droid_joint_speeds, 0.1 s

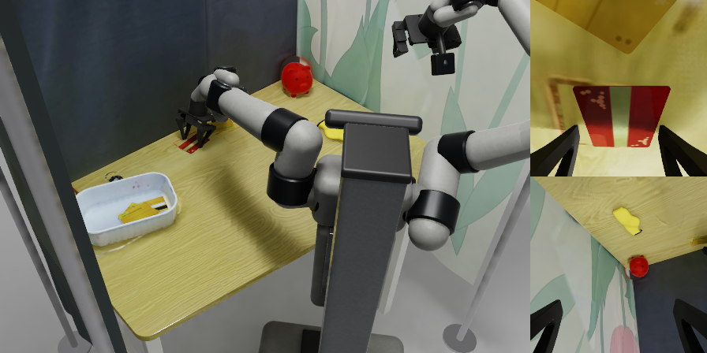R joints -24 127 58 -115 58 -73 -86, 309 -92 440, 47 17 -87, -34 94 1, 89. L joints -79 43 -89 -50 16 58 -75, 446 487 13, -30 17 -94, -48 -88 -1, 63. Torso joints 429. Base. Camera -797 81 1031, 73 11 -67, 15 -99 0

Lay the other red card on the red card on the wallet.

[0.00, 0.00, 0.00, 0.00, 0.00, 0.00, 0.00, 0.01, -0.04, -0.01, -0.01, 0.02, -0.01, 0.01, -0.14, 0.54, 0.000, 0.000, 0.000, 0.00]
